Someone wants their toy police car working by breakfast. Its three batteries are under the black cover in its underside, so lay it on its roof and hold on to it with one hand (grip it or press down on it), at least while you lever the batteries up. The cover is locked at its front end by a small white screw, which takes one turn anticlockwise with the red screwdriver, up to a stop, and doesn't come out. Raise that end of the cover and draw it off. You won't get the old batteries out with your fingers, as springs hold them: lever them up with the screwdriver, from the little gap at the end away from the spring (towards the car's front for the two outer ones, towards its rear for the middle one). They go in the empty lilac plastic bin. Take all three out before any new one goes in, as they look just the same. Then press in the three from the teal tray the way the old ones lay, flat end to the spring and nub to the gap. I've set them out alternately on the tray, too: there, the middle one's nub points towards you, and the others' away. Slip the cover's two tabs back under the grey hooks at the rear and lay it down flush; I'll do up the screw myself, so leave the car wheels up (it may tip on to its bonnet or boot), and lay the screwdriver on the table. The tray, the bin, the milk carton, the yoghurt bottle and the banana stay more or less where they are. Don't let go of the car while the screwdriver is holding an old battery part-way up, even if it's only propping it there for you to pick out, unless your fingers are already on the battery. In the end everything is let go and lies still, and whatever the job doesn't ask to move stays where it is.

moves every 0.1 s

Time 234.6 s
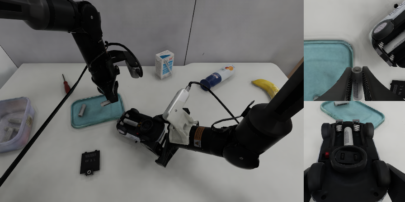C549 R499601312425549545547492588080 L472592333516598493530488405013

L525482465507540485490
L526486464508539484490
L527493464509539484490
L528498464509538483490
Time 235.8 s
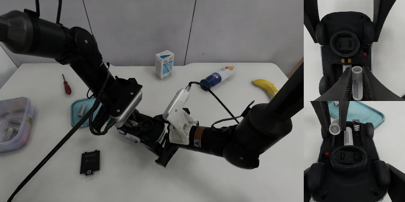C549 R499601312425549545547492588080 L486594314539592489455508411013

L504499497
L503499497
L503499498
L502500498
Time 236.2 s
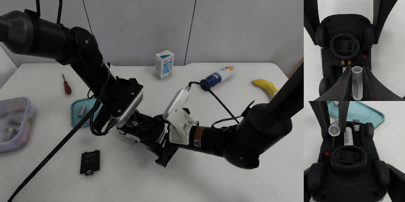C549 R499601312425549545547492588080 L487594314539591488455508411013

hold
hold
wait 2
L500504499498501499490
L501507499497501499490
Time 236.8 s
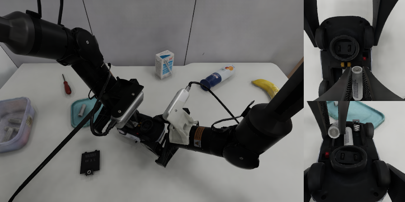C549 R499601312425549545547492588080 L487595313540591487454508412013

L501509500497501499490
L500509501
L499508501
L499508501
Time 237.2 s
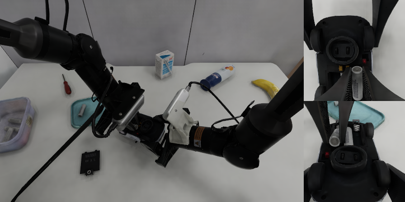C549 R499601312425549545547492588080 L488597313540590485453507412013

L498505501
L498503501
L498502501
L498501501
L498501501
L498501501
L498501501
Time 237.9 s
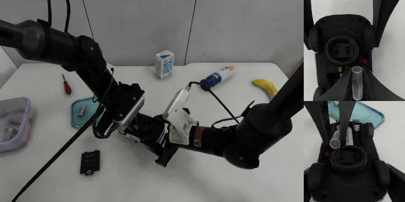C549 R499601312425549545547492588080 L488598313541590485453507412013

L498501501
hold
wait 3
L497501501
L494502503501500502490
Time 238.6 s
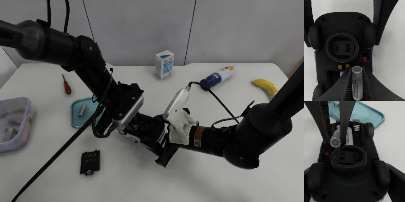C549 R499601312425549545547492588080 L487598314540590485453506412013

L493503504502500503490
L492504505502500503490
L491504506502500503490
L489505507502500504490
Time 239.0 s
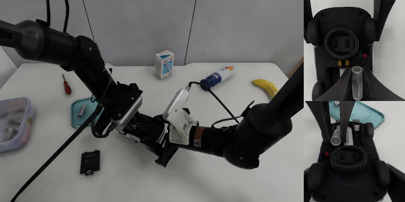C549 R499601312425549545547492588080 L486599314539591486453506412013

L490504506502500504490
L492503505502500503490
L493503504
L493503504
